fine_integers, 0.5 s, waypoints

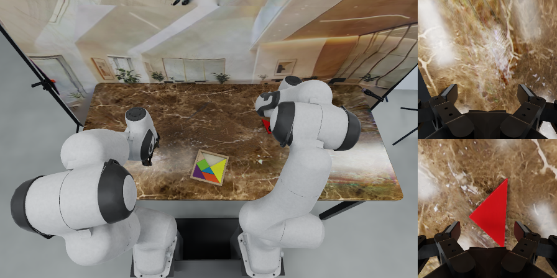R 549 -345 58, 0 0 -100, 87 -50 0, 77. L 340 243 123, 0 0 -100, 97 -26 0, 85. Camera -139 9 1144, 48 -1 -88, -1 -100 1
54859,-34454,5772,-27167,-15738,-11,7722,34015,24290,12336,24947,19094,37,8483

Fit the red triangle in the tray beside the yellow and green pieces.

54976,-34322,1615,-27144,-15758,35,7727,34025,24289,12344,24952,19101,45,8476
